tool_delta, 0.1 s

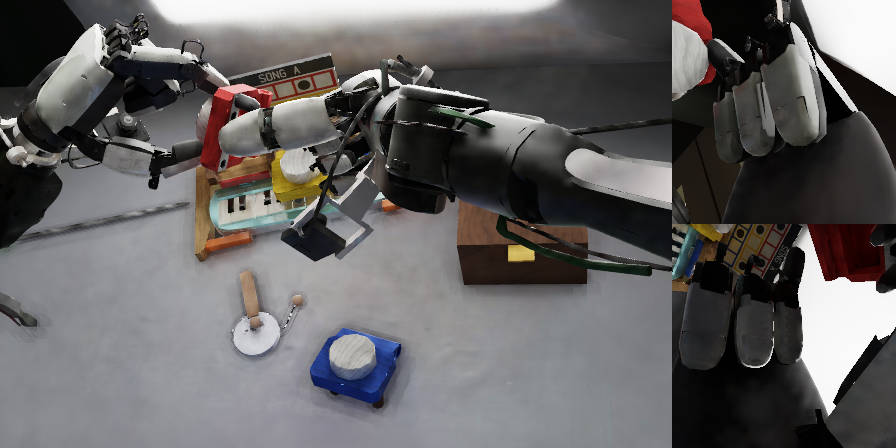R -177 499 502, -88 -20 44, -22 -63 -74, 81, tips 34 127 72, 40 19 80, 22 76 5, 36 77 -8, 48 76 -26. L -227 483 521, 87 19 -46, 43 -75 50, 42, tips 37 -100 66, 37 -31 69, 23 -70 6, 37 -68 -8, 51 -65 -21. Camera 719, -18 77 61, 98 22 0

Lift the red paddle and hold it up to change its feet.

R503504495498496503457t503485499i502515498 L510497495503501496458t500500500
